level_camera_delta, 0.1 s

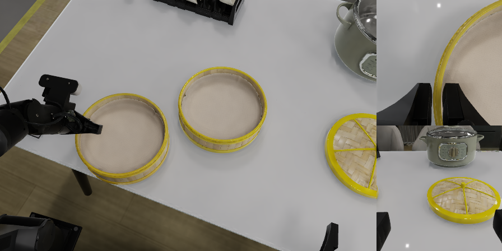R 299 582 67, 30 19 94, 95 1 -30, 90. L -253 671 343, 13 89 45, 96 0 -28, 9. Camera 737, 0 90 44, 100 0 0

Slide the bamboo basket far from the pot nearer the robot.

L506502494500500499491
